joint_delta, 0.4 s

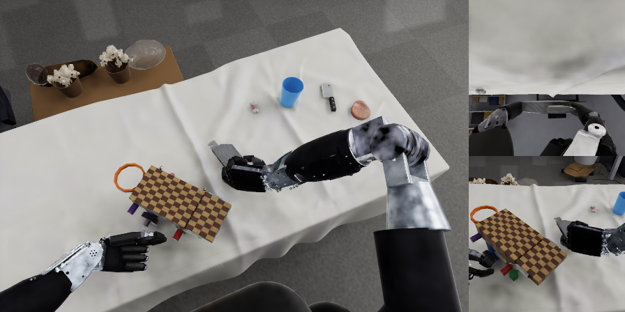R joints -96 -45 124 -92 58 30 -4, 432 -145 44, 84 16 -52, -17 98 2, 54, tips 28 1 146, 17 77 143, 2 26 75, -14 30 76, -32 34 79. L joints -70 63 -89 -97 135 42 1, 307 78 98, -16 -99 -1, 0 1 -100, 18, tips -16 28 139, -5 69 135, 6 33 70, 22 35 69, 39 39 70. Camera 125 -7 764, 41 -18 -89, -39 -92 1

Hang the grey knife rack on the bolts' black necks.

R499498496500503503502453t500500500 L500500500500500500500506t500501500i500499500r500500500
